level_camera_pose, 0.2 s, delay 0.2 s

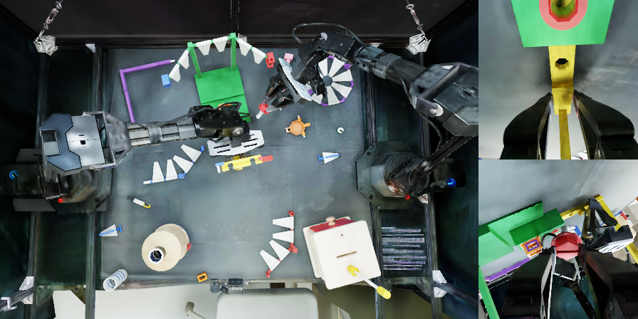R 97 760 223, -56 65 -52, 29 -44 -85, 23. L 11 839 75, 4 96 -26, 97 2 22, 20. Camera 857, 2 100 9, 100 -2 0
R524690306444565448529456415023 L503710269504596474597502522020

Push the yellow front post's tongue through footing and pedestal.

R524690306444565448529456415000 L503710270505597475597501523000
